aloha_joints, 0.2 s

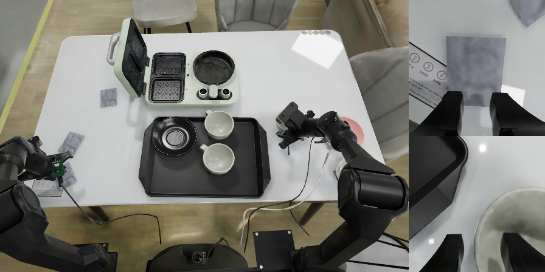R joints -10 106 -64 40 36 -87, 413 -284 66, 41 29 -86, 72 -69 11, 29. L joints 34 101 -61 -4 50 5, 270 470 60, 5 4 -100, 53 -85 0, 20. Camera 7 -13 856, 44 1 -90, -1 -100 -1
[0.595, 1.771, -1.065, -0.064, 0.880, 0.086, 0.24, -0.182, 1.852, -1.119, 0.693, 0.624, -1.513, 0.34]

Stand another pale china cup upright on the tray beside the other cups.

[0.595, 1.771, -1.065, -0.064, 0.880, 0.086, 0.24, -0.173, 1.875, -1.112, 0.716, 0.607, -1.549, 0.36]
